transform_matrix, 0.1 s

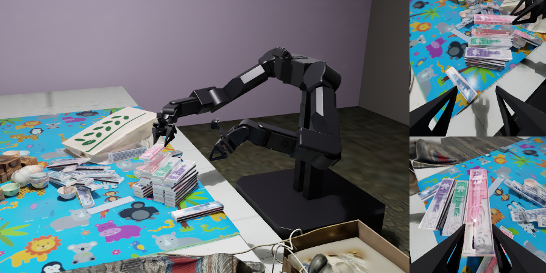R 662 -34 177, 46 64 -61, 81 -59 -1, 48. L 520 271 224, 57 -43 -70, -59 -80 1, 72. Camera 1076 1686 853, -32 -88 -34, -94 34 0
right matrix: 0.367 0.806 0.465 0.662 0.490 -0.592 0.640 -0.034 0.791 -0.007 -0.612 0.177; gripper: 0.048
left matrix: 0.566 -0.595 0.571 0.520 -0.410 -0.804 -0.431 0.271 0.715 0.010 -0.699 0.224; gripper: 0.072

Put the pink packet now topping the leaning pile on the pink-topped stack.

right matrix: 0.359 0.809 0.466 0.666 0.489 -0.588 0.645 -0.028 0.795 -0.003 -0.606 0.182; gripper: 0.035
left matrix: 0.563 -0.590 0.579 0.520 -0.417 -0.807 -0.417 0.279 0.713 -0.007 -0.701 0.231
